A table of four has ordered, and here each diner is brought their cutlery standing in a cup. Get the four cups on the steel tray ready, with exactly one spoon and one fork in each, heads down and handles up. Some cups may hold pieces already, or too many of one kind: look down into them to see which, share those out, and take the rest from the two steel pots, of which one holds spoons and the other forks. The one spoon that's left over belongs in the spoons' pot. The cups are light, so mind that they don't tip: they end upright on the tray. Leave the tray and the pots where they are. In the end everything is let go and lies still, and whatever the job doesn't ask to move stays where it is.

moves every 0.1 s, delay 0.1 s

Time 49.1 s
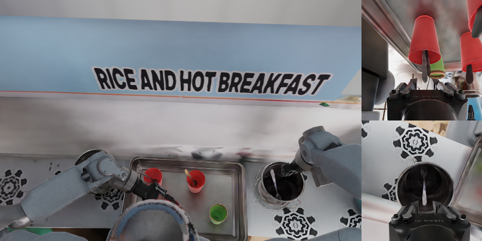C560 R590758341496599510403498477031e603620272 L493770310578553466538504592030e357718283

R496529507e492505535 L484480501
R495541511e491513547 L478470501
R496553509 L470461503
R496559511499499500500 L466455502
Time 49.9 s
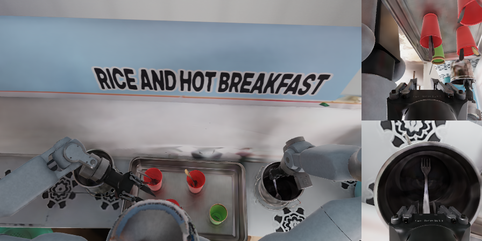C560 R588789347496599510403498477031e604636298 L474745311578552466538504592030e348694274

R499509501500500501469 L496494500
R499503501500500501469 L499498501
R499500501500500500480
R499500500500500500488
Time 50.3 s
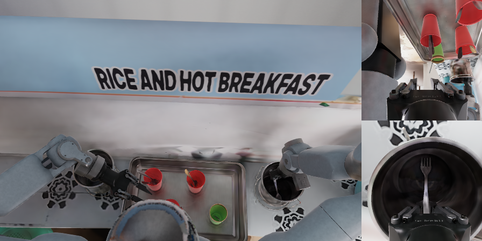C560 R588792348496599510403498477013e605639300 L472743312578553466538504592030e347691273

R498500500500500500488
R498500500500500501488
hold
hold
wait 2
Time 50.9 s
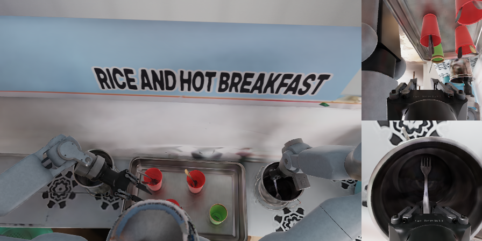C560 R588792348495599510403498477013e605639300 L472743312578553466538504592030e347691273

hold
R500493500
R500486500
R501468501
R501454500
R500440501502499500490
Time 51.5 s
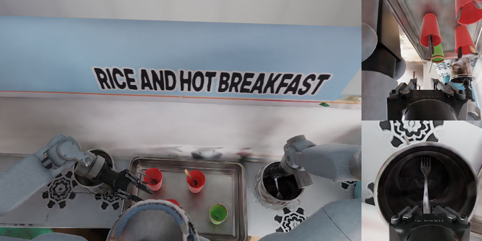C560 R588784348494599510403497477013e604633294 L472743312578553466538504592030e347691273

R499434499
R493434496505499503490
R488437494508499506490e485463443
R481450487511499510490e489473440
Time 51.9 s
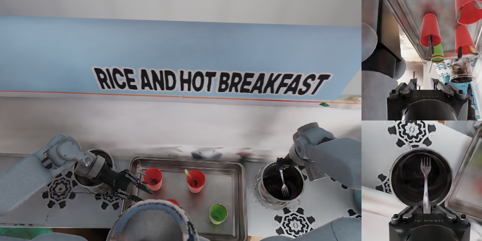C560 R585758347490598515403494475013e600619276 L472743312578553466538504592030e347691273

R479459485513498511490
R469473477515496515490
R462481476519494518490
R455496471521492521490
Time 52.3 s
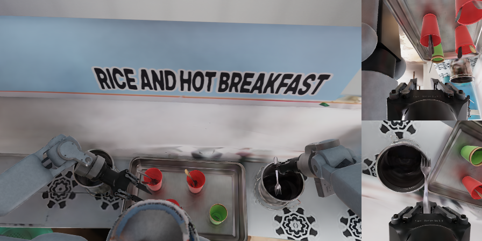C560 R574743341472590535407484467013e600615251 L472743312578553466538504592030e347691273

R453504470521491521490
R452510467520490521490
R453511468521490521490
R455513468520489520490
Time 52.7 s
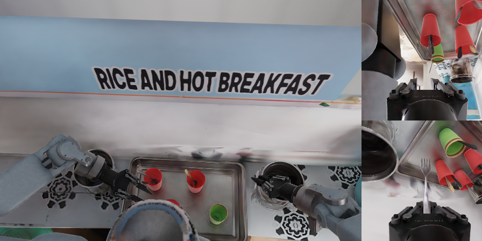C560 R555743331443562554421476444013e608627236 L472743312578553466538504592030e347691273

R456513469520488518490
R465513475517490514490
R472512479513491511490
R483509487509494507490e515545490
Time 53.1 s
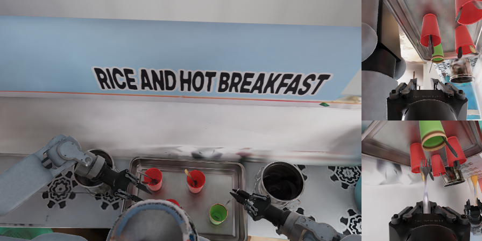C560 R537747319422530555438480424013e621647240 L472743312578553466538504592030e347691273

R491506494506497504490e508534483
R497502499503499502490
hold
R501502501
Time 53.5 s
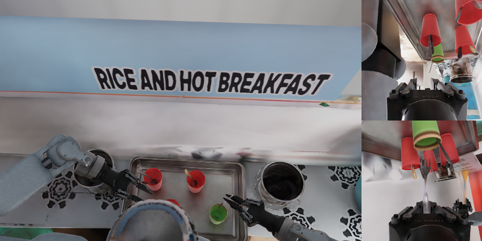C560 R533749317418521554443482420013e625659237 L472743312578553466538504592030e347691273

hold
hold
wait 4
R500507500
R499514499
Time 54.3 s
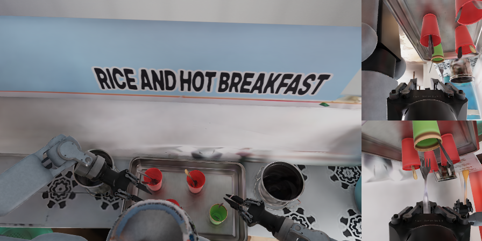C560 R533750317418521554443482420013e625660237 L472743312578553466538504592030e347691273

R499529499500501501490
R500540500e508545504
R501539502
R501532503
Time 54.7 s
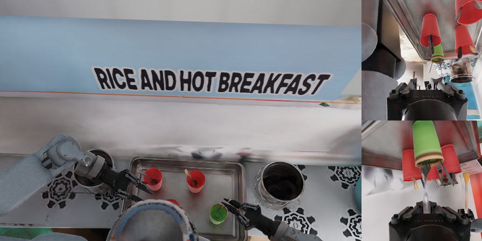C560 R533762316419521554442482420013e628672238 L472743312578553466538504592030e347691273

R501524502
R501518502
R500508502501500501519
R500501502501500501519
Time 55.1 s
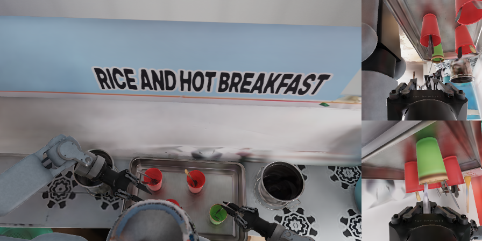C560 R533771316419521554442482421014e628681239 L472743312578553466538504592030e347691273

R500499501500500500516
R500500500500500500505
Re500499503
hold
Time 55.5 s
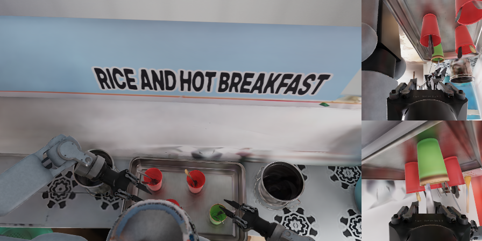C560 R533772317419521554442482420030e628682238 L472743312578553466538504592030e347691273

hold
hold
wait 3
R505494497
R510488494
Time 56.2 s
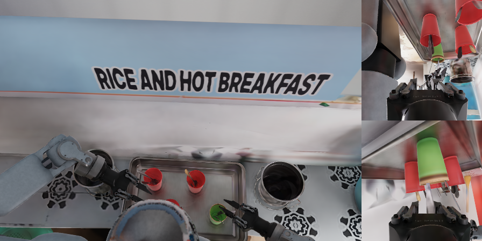C560 R533771316418521554443482420031e627682235 L472743312578553466538504592030e347691273

R522473489
R531461483e466486415
R537456481e461480423
R537456481
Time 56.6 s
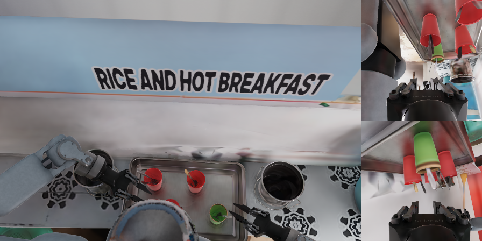C560 R540762311418521553444481420031e619680213 L472743312578553466538504592030e347691273

R527469486
R517481491
R507491496e488502486
R502497499e493506491
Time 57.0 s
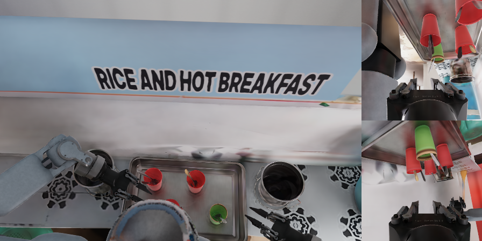C560 R551749304419521554442482420031e607672197 L472743312578553466538504592030e347691273

hold
hold
hold
hold
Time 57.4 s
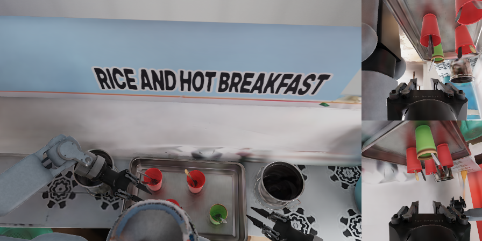C560 R552748304419521555442482421031e606673195 L472743312578553466538504592030e347691273

hold
hold
hold
hold
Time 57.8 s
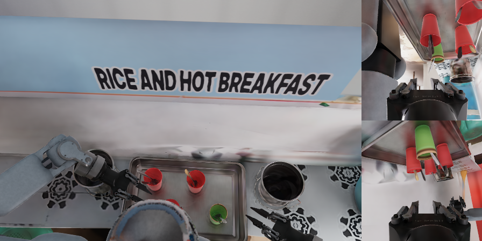C560 R552748304419521554442482420031e606673195 L472743312578553466538504592030e347691273

hold
hold
hold
hold
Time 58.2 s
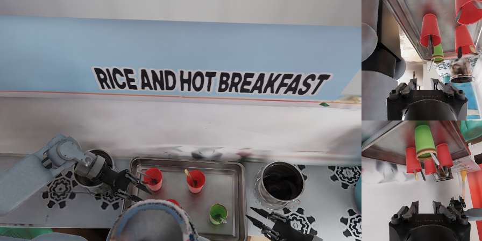C560 R552748304419521554442482420031e606673195 L472743312578553466538504592030e347691273

hold
hold
hold
hold
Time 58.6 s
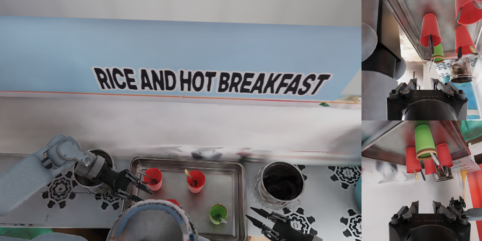C560 R552748304419521554442482420031e606673195 L472743312578553466538504592030e347691273

done
